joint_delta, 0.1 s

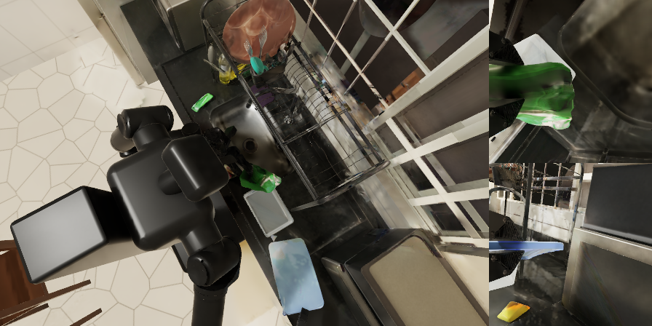R joints 48 -47 -53 -64 -58 60 91, 156 -577 251, 78 59 -22, -5 -29 -96, 11. L joints 30 19 -11 -130 125 23 59, 239 6 159, 25 -71 -66, 70 -34 62, 42. Camera 118 -183 1310, 12 21 -97, 87 -49 0

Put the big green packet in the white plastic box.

R500500500500500500500489 L358499383528470541568458
